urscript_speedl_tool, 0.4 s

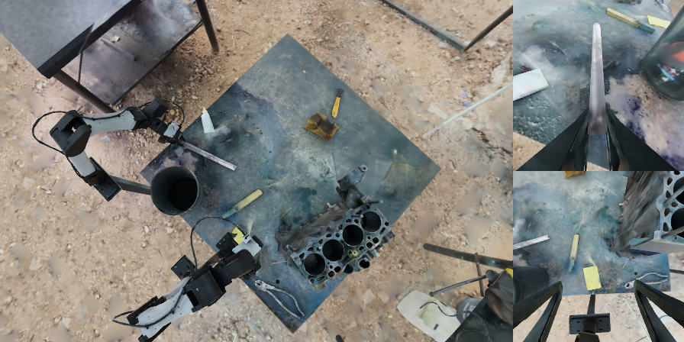R -38 934 -100, 35 88 33, 71 -1 -71, 98. L -335 1204 327, 66 63 -40, -41 -15 -90, 22. Camera 1249, 0 99 16, 100 0 0

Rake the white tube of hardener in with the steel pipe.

speedl(in_tool([0.000, 0.000, 0.000, 0.00, 0.00, 0.00]), a=5) # right
rq_move(0) # right
speedl(in_tool([-0.061, -0.007, 0.052, -0.23, 0.03, 0.23]), a=5) # left
rq_move(227) # left
